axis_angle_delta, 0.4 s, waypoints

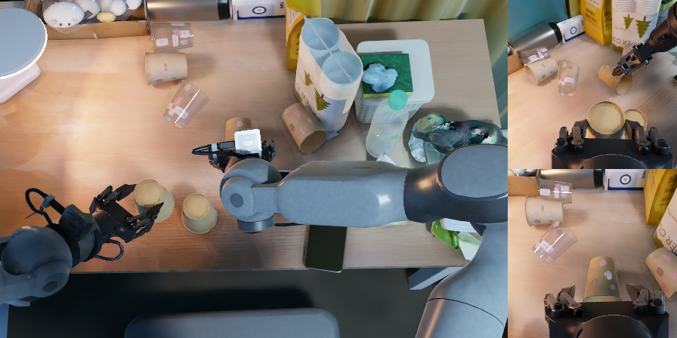R 547 -41 101, 54 8 -84, 11 -99 -2, 79. L 431 126 172, 54 -45 -71, -64 -77 0, 56. Camera 111 -51 1336, 30 -1 -95, -4 -100 0

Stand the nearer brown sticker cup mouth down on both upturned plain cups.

right position: 0.7 -0.3 -0.7; rotation: -0.32 0.60 -0.74 4.5; gripper: 7.9
left position: 0.0 0.1 -0.8; rotation: 0.87 -0.09 0.48 0.2; gripper: 5.0
